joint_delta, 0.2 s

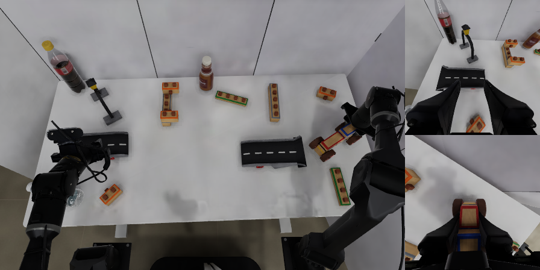R joints -25 112 -94 -9 67 38, 380 -511 82, 9 -18 -98, -87 -49 1, 31. L joints 5 56 -44 2 34 -3, 299 332 184, 73 6 -68, 8 -100 0, 47. Camera 2 13 852, 43 -1 -90, -2 -100 0

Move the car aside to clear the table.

R500502520499476503489 L500500500500500500499
